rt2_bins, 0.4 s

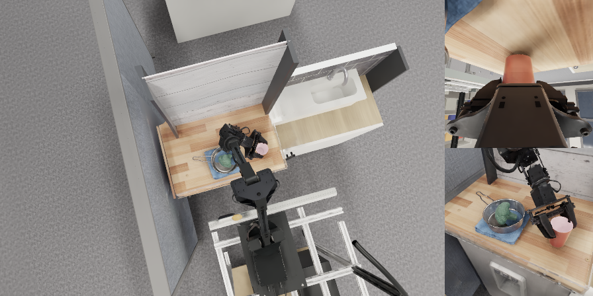R 275 -71 44, -44 -66 -61, 84 -54 -3, 42. Camera 164 95 988, 15 -4 -99, -23 -97 0

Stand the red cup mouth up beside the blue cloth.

0 127 128 126 126 129 127 1
